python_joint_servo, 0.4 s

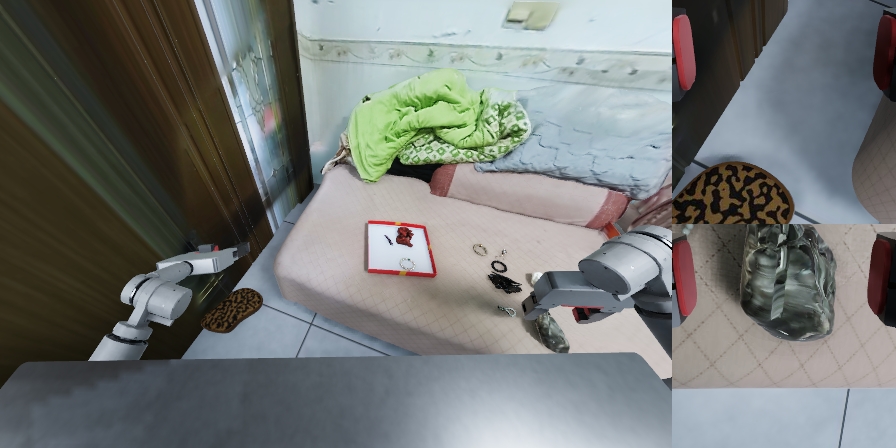R joints 120 -56 66 113 22 -127 -145, 408 -672 111, 12 -37 -92, -24 -91 34, 106. L joints -85 -89 109 -113 18 61 -26, 713 421 64, 76 1 -66, 3 -100 3, 106. Torso joints 262. Base. Camera 132 1 805, 69 -1 -72, -1 -100 0
right.servo_j([2.102, -0.981, 1.151, 1.980, 0.387, -2.218, -2.524])
right.gripper.move(0.106)
left.servo_j([-1.478, -1.548, 1.904, -1.968, 0.306, 1.066, -0.457])
left.gripper.move(0.106)
torso.move(0.262)
base.move(0.000, 0.000, 0.000)

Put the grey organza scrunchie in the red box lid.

right.servo_j([1.941, -0.932, 1.147, 1.910, 0.348, -1.995, -2.516])
